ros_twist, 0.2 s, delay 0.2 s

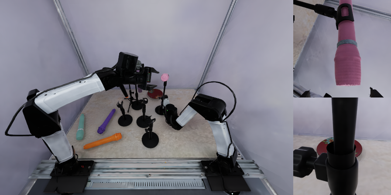R 432 -128 92, 98 15 -12, 15 -99 2, 14. L 303 -47 389, 51 -79 -33, 39 -13 91, 63. Camera -167 3 662, 76 0 -65, 0 -100 0

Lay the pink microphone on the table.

right_twist: {linear: {x: 0.001, y: 0.005, z: 0.000}, angular: {x: -0.03, y: 0.04, z: 0.04}}
right_gripper: {position: 0.000}
left_twist: {linear: {x: 0.001, y: 0.004, z: 0.006}, angular: {x: 0.00, y: 0.00, z: 0.00}}
left_gripper: {position: 0.064}
